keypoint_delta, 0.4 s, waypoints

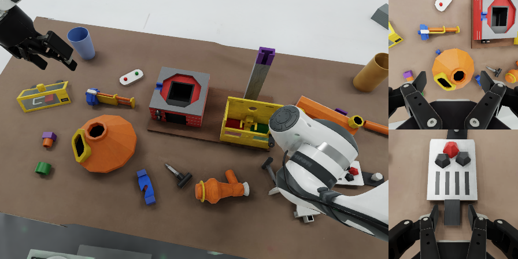R 393 747 243, 58 81 -7, -9 -2 -100, 50. L -317 464 404, 25 97 7, 94 -23 -24, 88. Camera 763, 1 89 46, 100 -1 0

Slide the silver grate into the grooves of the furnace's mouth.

R497498502500500496501500505 L500500501499500500499500499
